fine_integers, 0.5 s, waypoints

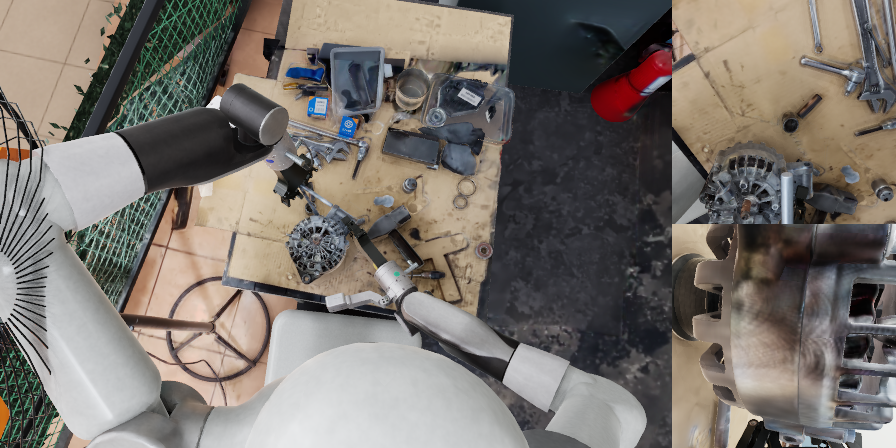R 386 46 73, 69 66 -30, 22 21 95, 22. L 406 144 251, -10 -20 -97, 88 -48 1, 17. Camera 159 43 1103, 21 3 -98, 14 -99 0
38623,4554,7315,8749,20355,14941,2166,40557,14369,25132,25822,15309,-2821,1655

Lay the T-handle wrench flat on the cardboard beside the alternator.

38624,4553,7314,8755,20359,14928,0,41733,16370,26531,26205,15489,-2187,1591
